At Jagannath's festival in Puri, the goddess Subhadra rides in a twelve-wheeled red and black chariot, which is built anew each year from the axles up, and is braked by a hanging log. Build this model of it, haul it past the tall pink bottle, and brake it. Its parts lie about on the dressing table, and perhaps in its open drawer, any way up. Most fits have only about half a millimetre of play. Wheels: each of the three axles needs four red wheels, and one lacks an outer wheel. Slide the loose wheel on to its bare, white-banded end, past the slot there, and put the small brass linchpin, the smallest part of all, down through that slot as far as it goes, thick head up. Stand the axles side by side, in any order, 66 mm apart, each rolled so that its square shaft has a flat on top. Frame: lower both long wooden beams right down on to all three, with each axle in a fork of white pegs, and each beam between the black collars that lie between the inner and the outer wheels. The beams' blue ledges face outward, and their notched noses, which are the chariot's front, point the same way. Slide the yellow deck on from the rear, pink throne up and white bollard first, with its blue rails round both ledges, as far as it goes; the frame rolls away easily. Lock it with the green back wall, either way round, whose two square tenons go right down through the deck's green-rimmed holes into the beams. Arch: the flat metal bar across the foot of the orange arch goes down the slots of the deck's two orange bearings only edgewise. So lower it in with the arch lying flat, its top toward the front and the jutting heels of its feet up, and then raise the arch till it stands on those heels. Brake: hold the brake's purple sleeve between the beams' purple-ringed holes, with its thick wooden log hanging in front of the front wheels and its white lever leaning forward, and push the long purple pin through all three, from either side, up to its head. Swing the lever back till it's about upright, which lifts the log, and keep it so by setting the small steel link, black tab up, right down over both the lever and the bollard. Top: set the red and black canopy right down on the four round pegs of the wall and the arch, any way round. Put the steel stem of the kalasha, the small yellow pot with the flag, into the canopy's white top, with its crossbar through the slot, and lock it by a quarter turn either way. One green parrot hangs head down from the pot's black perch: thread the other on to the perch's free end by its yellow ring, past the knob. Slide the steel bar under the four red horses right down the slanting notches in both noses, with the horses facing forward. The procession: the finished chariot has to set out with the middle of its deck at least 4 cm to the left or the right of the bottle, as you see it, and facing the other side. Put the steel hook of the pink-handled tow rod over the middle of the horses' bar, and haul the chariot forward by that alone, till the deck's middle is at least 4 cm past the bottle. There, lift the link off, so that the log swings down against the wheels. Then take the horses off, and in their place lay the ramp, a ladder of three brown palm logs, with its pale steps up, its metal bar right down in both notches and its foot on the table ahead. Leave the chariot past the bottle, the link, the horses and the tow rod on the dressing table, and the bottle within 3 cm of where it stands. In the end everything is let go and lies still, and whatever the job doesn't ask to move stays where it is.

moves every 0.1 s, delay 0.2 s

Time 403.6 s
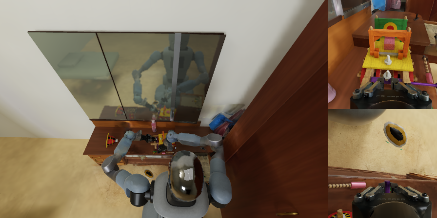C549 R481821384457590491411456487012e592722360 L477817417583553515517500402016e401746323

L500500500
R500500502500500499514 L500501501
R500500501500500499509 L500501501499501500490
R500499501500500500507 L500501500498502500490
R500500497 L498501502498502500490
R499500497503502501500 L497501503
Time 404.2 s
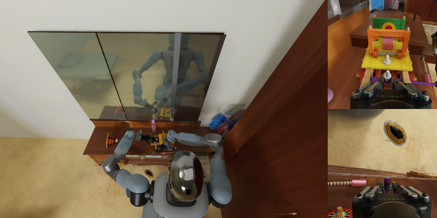C549 R481821385457590492411457488020e592721360 L477817417584553512515499401016e402746324

R499500498508505502500 L497501503
R498500495509506504500 L497500503
R498500493508506504500 L497500503
R498500494507506503500 L497500503
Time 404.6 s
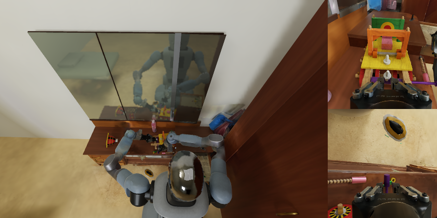C549 R481821387455589502411456489020e595722359 L478818417584553510513497401016e403746326

R498500494507505503500e512513491 L497500502
R499501494504502502500e508511493 L498500502
R499501493
hold
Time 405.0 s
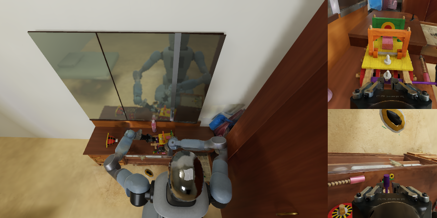C549 R480821386452586516412453491020e600725356 L477818417584553510513497401016e403746326

hold
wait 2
R501500497500499500500 L500499499
R503499494500498500500
R503500496500498500479 L501499498
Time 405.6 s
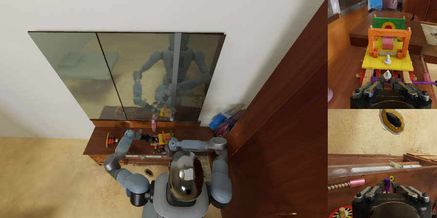C549 R480821385451586516413452491020e600726355 L477818417584553510514497401016e403746326

R501500498500499500479 L502499498
R500501499500499500488 L502499498
R500501499500499500488 L502499498
R500500499499500500488 L502499498
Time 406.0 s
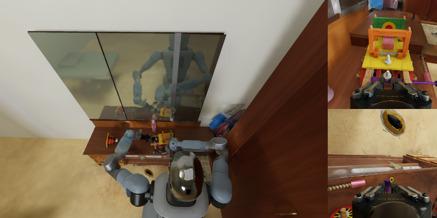C549 R481820384451586515413452490012e601726355 L476818417584554511514498401016e403746326

L502499498
L502499499
L502499499
hold
hold
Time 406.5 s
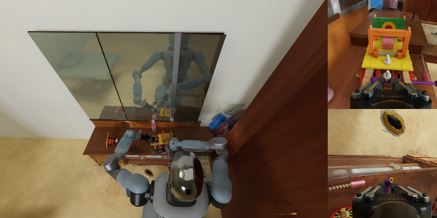C549 R481820384451586514413452490012e601726355 L477818417584554510514497401016e402746325

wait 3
R500500501
R500500501
R501499501
R500499503
R500499504
R500500506
R499500506
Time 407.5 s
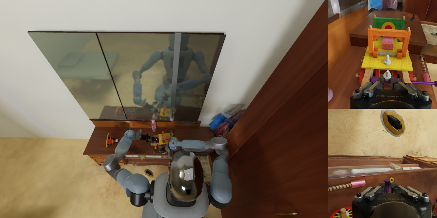C549 R481820384451586514413452490012e601726355 L477817417584554510514497401016e402746325

R499499507
R499499508
R499499509
R499499509
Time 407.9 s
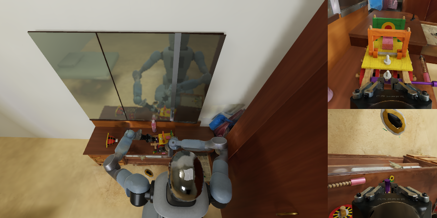C549 R481820386451586514413452490012e600726356 L477817417584553510514497401016e403746325

R499499509
R499499509
R499499509
R499499509
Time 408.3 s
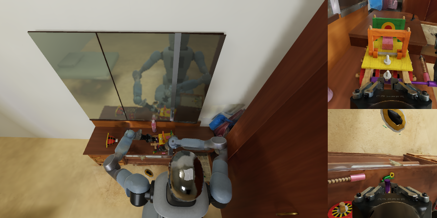C549 R480820389451586514413452490012e600726356 L477817417584553510514497401016e403746325

R499499509e499505499
R499500509e499505499
R499500510
R499499510
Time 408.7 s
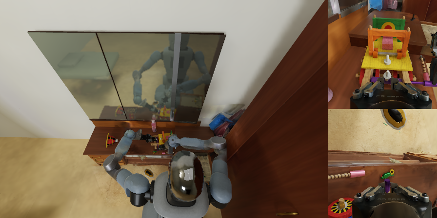C549 R480820391451586514413452490012e599726356 L477817417584553510514497401016e403746325

R500499509
R500500509
R500500509
R500499510
